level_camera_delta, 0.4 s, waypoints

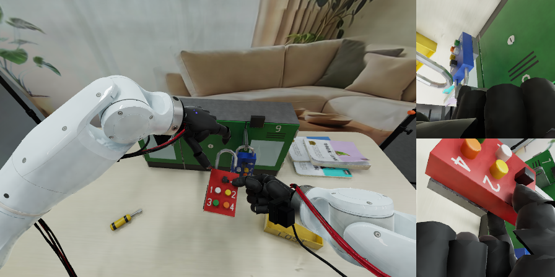R 59 396 244, -87 -19 45, 6 -96 -28, 22, tips -4 -136 189, -3 -165 188, -20 -127 109, -5 -129 101, 11 -124 92. L -9 356 317, 28 92 -26, 41 13 90, 93, tips -62 75 188, -55 183 194, -34 122 110, -15 126 104, -3 128 97. Camera 613, -1 70 71, 100 1 0

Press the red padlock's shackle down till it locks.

R498500502502497491478t499499500i499499501 L508506508505502511502t500500500i500500500
